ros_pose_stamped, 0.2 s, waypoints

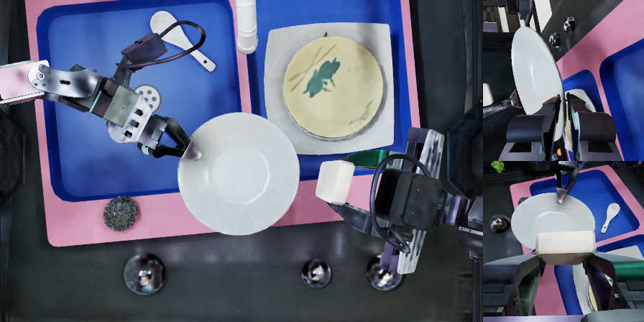R -32 -117 289, 18 74 -64, 97 -23 1, 35. L 5 63 183, -38 -78 -49, 20 45 -87, 4. Camera -2 0 859, -1 -1 -100, 0 -100 1
right_pose: {position: {x: -0.0316, y: -0.1165, z: 0.2886}, orientation: {x: -0.709, y: -0.565, z: -0.334, w: 0.259}}
right_gripper: {position: 0.0352}
left_pose: {position: {x: 0.0046, y: 0.0628, z: 0.1826}, orientation: {x: -0.189, y: -0.842, z: 0.491, w: 0.115}}
left_gripper: {position: 0.0044}

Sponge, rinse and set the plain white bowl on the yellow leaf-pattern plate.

right_pose: {position: {x: -0.0291, y: -0.1165, z: 0.2881}, orientation: {x: -0.713, y: -0.561, z: -0.330, w: 0.260}}
right_gripper: {position: 0.0000}
left_pose: {position: {x: 0.0006, y: 0.0589, z: 0.1871}, orientation: {x: -0.191, y: -0.839, z: 0.496, w: 0.114}}
left_gripper: {position: 0.0000}
